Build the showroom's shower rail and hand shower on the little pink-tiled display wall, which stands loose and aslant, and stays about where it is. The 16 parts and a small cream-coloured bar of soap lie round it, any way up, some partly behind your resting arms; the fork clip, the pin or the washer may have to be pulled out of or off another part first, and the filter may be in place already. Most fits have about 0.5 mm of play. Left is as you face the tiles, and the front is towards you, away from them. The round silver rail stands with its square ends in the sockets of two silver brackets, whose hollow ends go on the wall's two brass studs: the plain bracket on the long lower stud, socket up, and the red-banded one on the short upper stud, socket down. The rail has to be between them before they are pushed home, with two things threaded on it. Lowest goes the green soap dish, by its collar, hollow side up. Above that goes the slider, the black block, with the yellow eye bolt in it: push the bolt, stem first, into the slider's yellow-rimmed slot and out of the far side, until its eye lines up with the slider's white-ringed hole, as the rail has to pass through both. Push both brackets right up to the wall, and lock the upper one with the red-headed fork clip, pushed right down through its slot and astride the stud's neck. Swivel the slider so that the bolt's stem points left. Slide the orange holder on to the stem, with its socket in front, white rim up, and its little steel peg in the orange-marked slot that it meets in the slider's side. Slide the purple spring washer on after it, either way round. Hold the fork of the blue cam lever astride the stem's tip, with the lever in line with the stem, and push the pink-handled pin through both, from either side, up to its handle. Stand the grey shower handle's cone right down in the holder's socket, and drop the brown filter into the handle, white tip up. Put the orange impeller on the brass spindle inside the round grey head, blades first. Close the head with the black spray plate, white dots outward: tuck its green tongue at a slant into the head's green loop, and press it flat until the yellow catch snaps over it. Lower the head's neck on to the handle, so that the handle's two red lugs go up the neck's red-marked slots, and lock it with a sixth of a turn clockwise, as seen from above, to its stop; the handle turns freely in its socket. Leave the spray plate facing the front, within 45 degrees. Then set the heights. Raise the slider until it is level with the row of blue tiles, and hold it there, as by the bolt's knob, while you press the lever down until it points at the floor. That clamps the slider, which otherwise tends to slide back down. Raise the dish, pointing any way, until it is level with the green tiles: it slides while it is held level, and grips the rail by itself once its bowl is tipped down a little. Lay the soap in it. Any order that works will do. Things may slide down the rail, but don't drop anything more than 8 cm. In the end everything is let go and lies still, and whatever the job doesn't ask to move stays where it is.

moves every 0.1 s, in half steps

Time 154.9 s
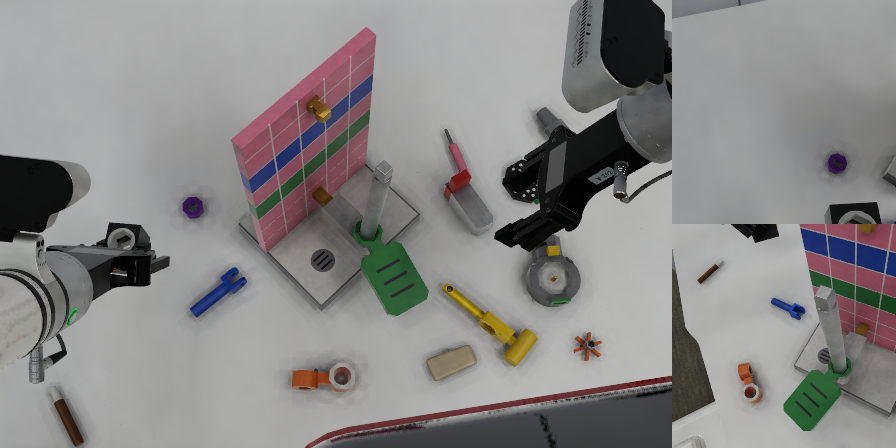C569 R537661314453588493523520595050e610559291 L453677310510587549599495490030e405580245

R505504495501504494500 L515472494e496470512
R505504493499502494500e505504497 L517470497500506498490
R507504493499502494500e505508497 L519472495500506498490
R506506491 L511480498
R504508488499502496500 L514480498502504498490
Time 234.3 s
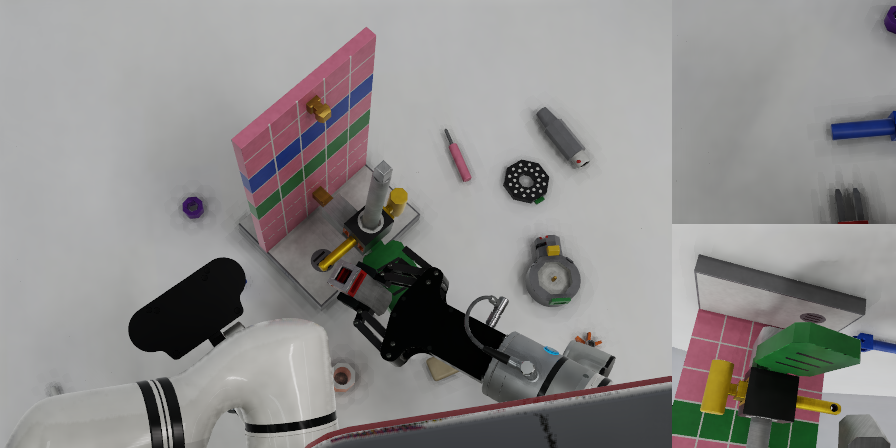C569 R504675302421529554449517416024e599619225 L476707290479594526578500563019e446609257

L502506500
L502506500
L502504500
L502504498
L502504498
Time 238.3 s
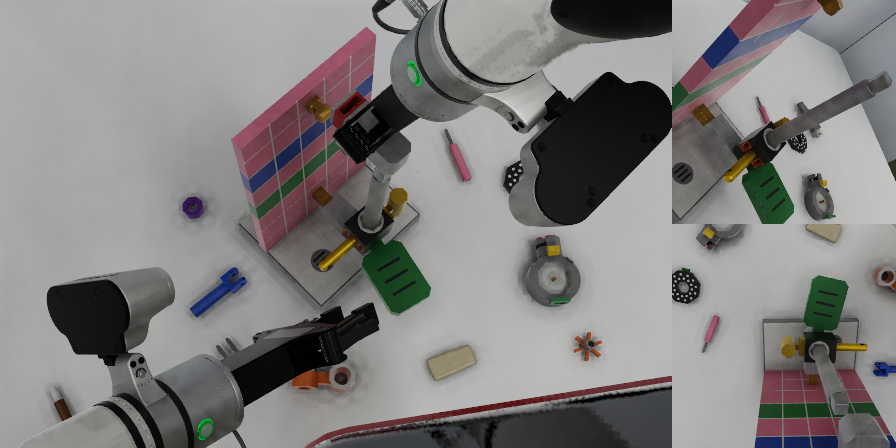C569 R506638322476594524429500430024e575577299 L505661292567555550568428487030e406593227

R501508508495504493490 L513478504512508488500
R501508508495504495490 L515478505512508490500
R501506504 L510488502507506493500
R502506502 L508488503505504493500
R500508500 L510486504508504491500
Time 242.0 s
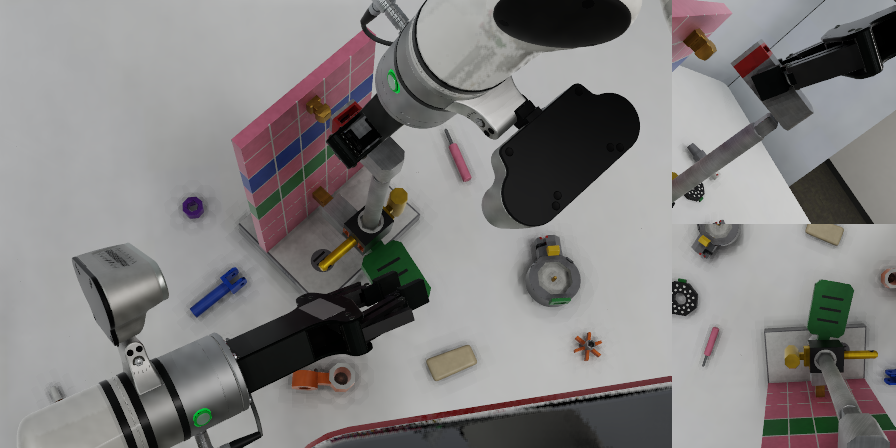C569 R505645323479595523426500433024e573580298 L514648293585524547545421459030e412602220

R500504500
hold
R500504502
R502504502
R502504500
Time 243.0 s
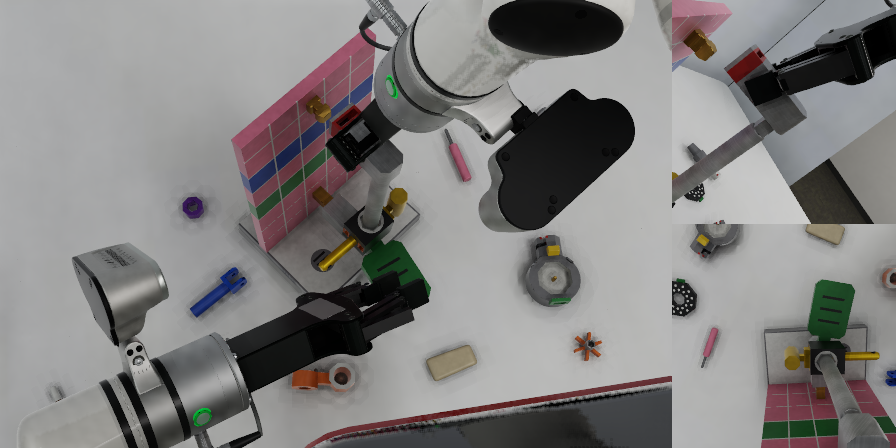C569 R505647323479595523426500433024e573580298 L514648294585524547545421459030e412602220

R502504500
R500504502
R500504500
R500504500
R502504500
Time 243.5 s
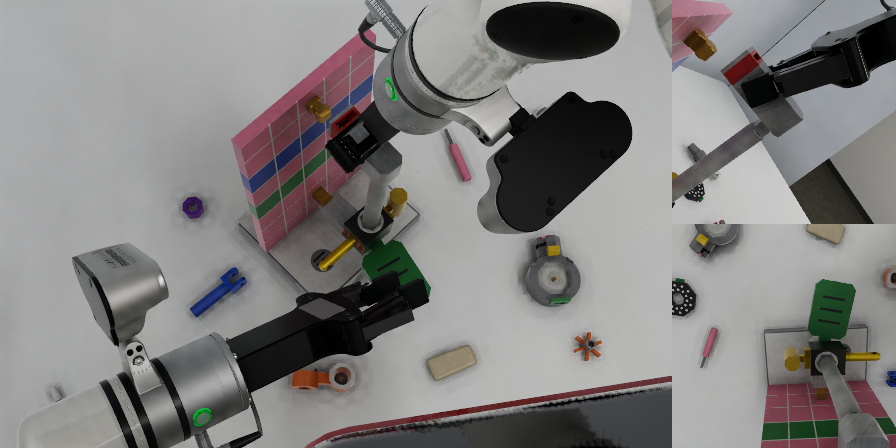C569 R505647323479595524426500433024e573581298 L514648294585524547545421459030e412602220

R502506500
R502506500
R500506500
R502508500
R502508500
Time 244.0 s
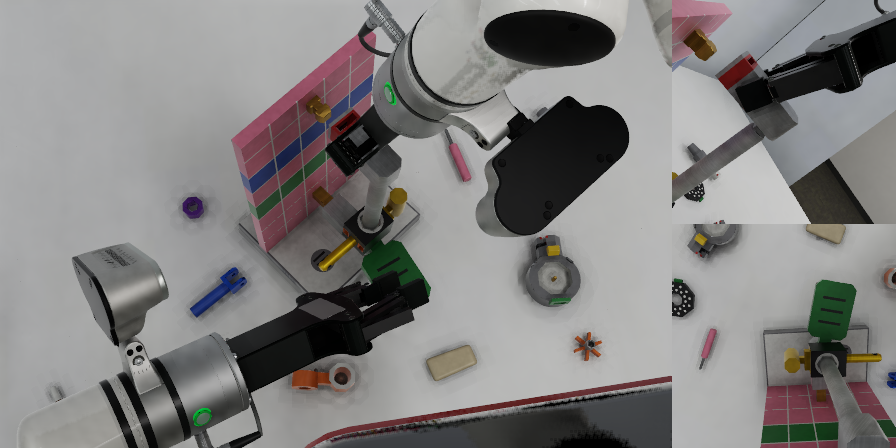C569 R505649323479595524426500433024e573582298 L514648294585524547545421459030e412602220

R502506500
R500506500
R502506502
R502504500
hold
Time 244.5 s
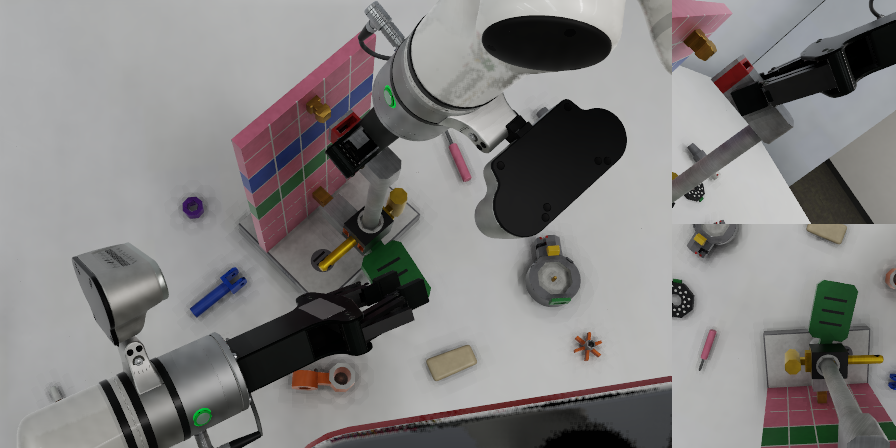C569 R505650323479595524426500433024e573582297 L514648294585524547545421459030e412602220

hold
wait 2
R500502502498500498490
R497502504
R495500505498498498490
R495500503496498497490
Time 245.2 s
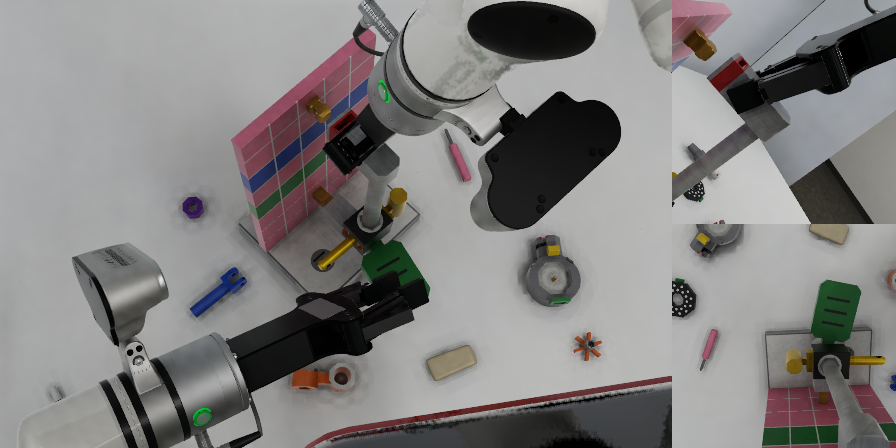C569 R505650324480595522426501432024e572581298 L514648294585524547545421459030e412602220

R495500503496498497490
R493500503
R493500503496498497490
R495500503
R495500505496500497490
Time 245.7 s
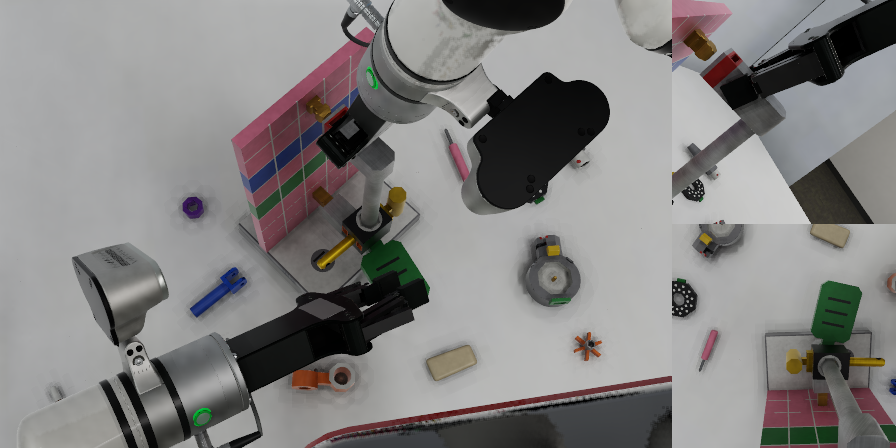C569 R504650325482596519427500431024e569580298 L514648294585524547545421459030e412602220

R495500505
R495500503
R496500501
R496500501
R496500501
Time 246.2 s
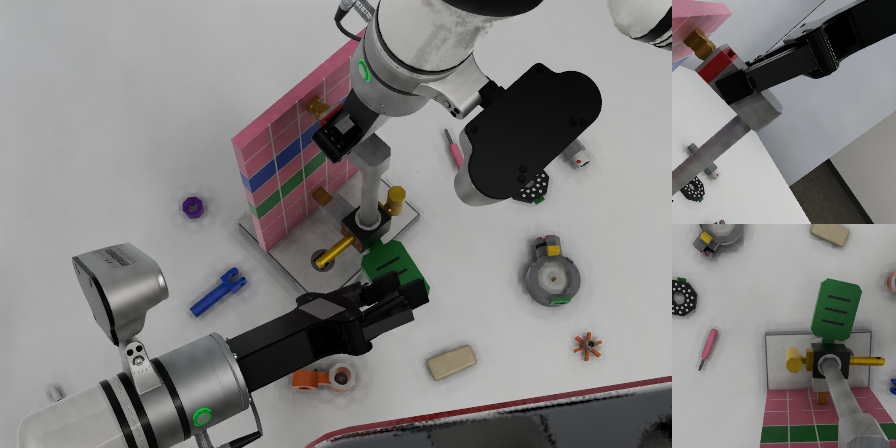C569 R503650326483597519427500431024e567579298 L514648294585524547545421459030e412602220

R496498501498498498490
R500500500500500500490
R500500500500500500490
hold
hold
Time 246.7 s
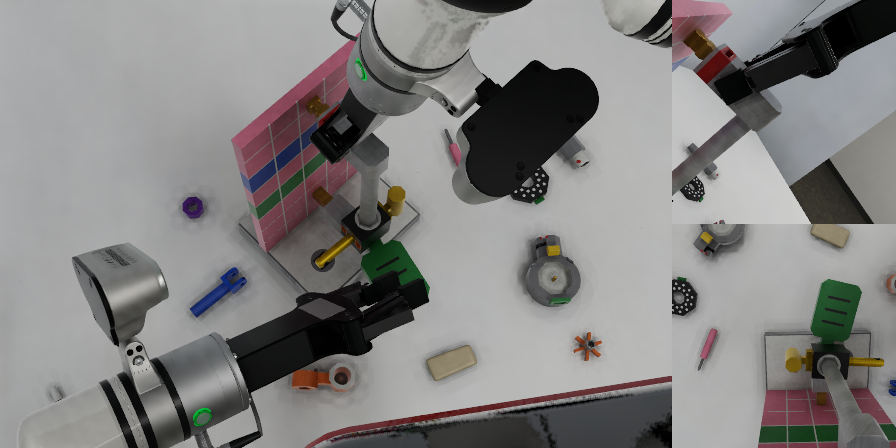C569 R503650326483597518428500431024e567579298 L514648294585524547545421459030e412602220

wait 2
R502500498
R505500497
R507500497
R507498497
R507498497
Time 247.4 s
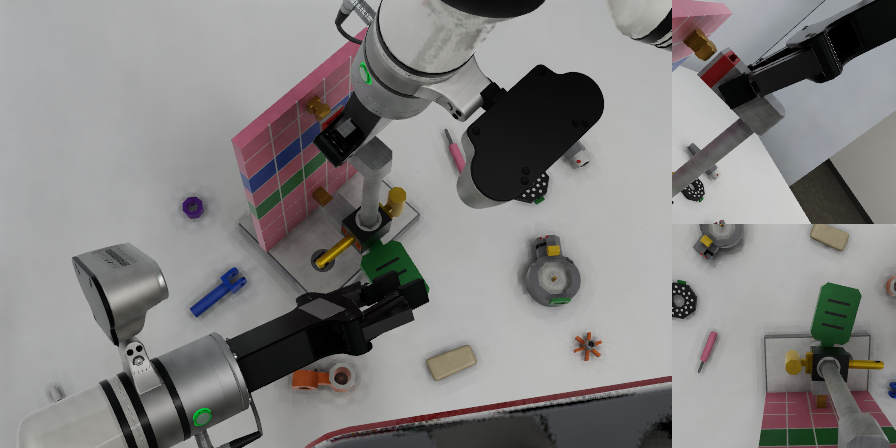C569 R503650325483597518428500431024e568579298 L514648294585524547545421459030e412602220

R505498497
R505500497
R507500495
R507500497
R502500502
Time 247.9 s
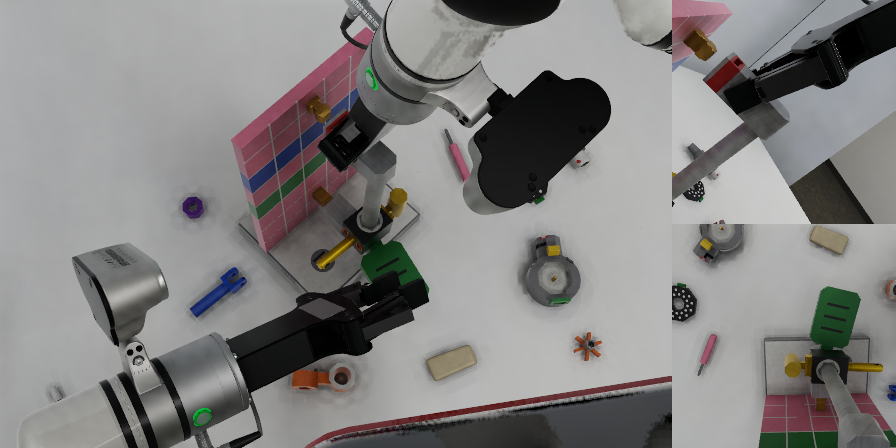C569 R504650324483597518428500431024e568579298 L514648294585524547545421459030e412602220

R499500504
R497500504
R495500503
R496498501
R496498499
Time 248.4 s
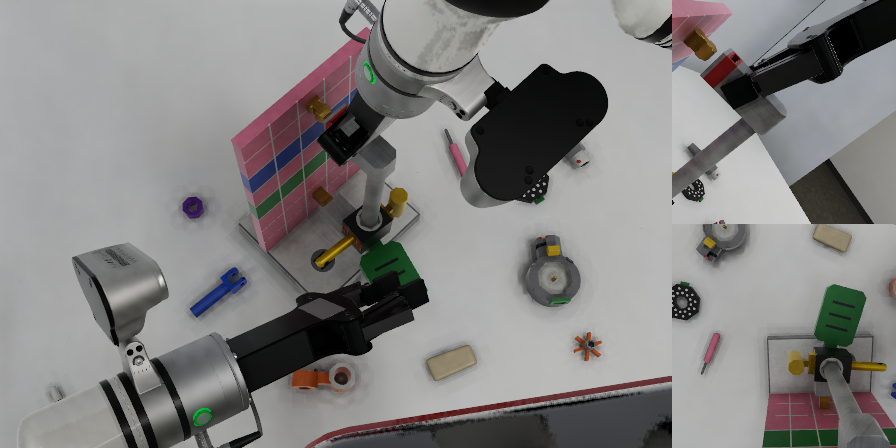C569 R504650325484597518428501431024e568579298 L514648294585524547545421459030e412602220

R496498497
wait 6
R498500502502500502490
R496500501
R497502504
R495500503500498502490
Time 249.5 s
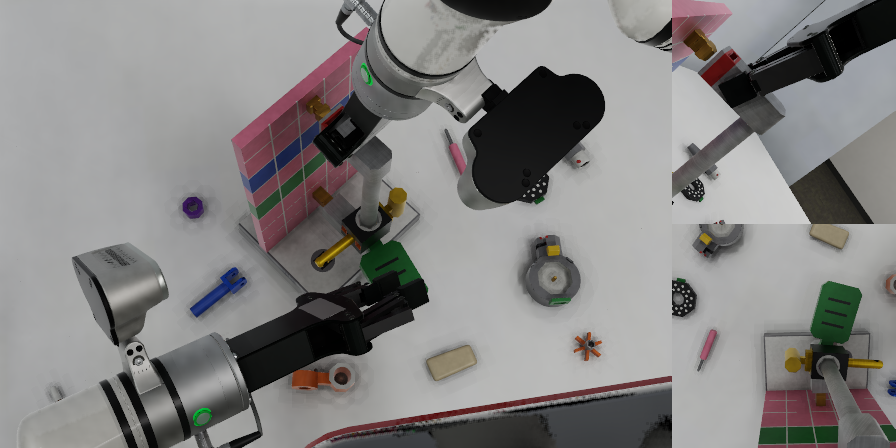C569 R503650325482597519428500430024e568579298 L514648294585524547545421459030e412602220

R495500503
R497500504
R497500504
R497500504
R495500503
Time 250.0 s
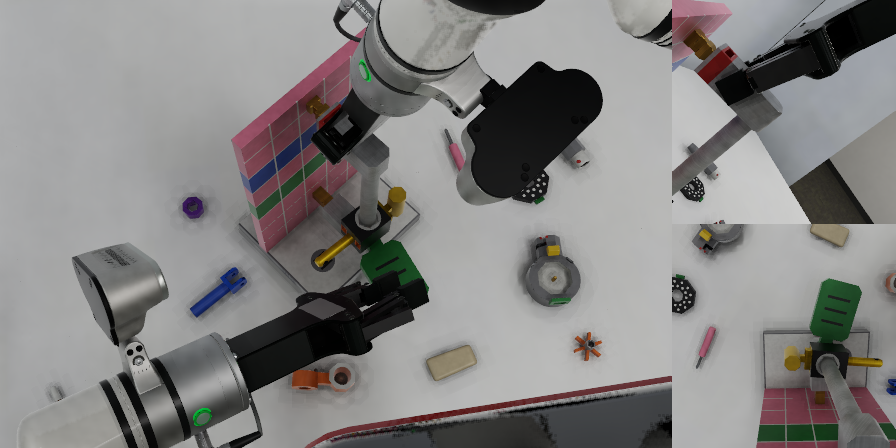C569 R503650325482597518429500430024e568579298 L514648294585524547545421459030e412602220

R495500503
R495500503
R497500504
R497500504
R495500503
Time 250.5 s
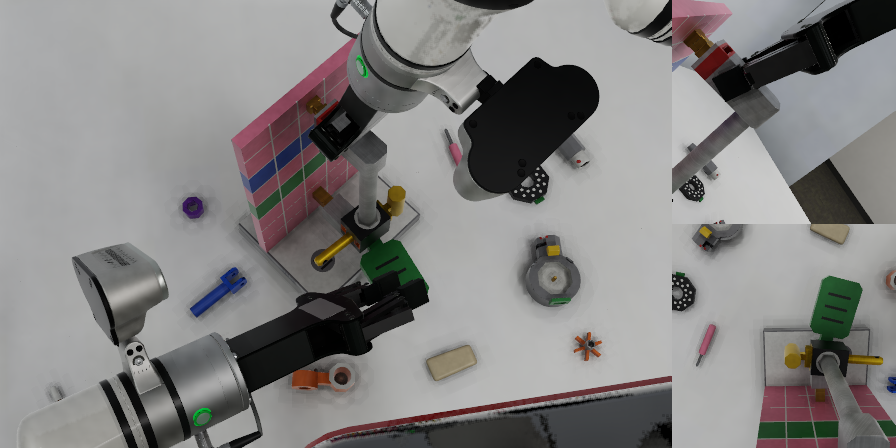C569 R502650326482597518429500430024e567579298 L514648294585524547545421459030e412602220

R495500503
R495500503
hold
hold
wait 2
L499502504486494498500
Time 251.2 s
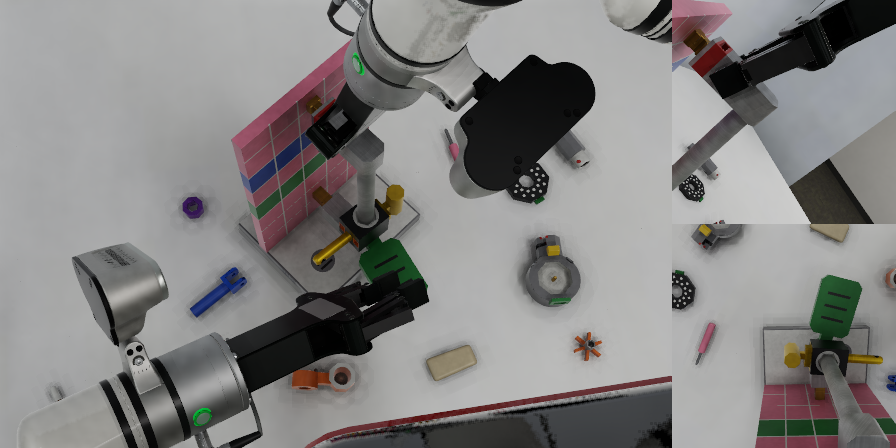C569 R502650326482597518429500430024e567579298 L514648294585524547545420461030e412602221

L497502508471490493500
L496502510467488492500
L494504511466488494500
L496504510466488494500
L494504509468486495500
